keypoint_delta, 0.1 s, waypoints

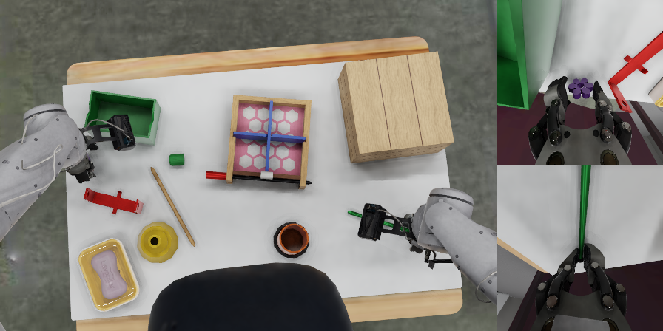R 339 1333 91, 2 100 0, 25 0 97, 9. L -335 1322 231, 0 100 0, 31 0 -95, 45. Camera 1345, 0 99 17, 100 0 0

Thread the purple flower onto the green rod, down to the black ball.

R500474501500500509496500493 L499468502497499510506500486
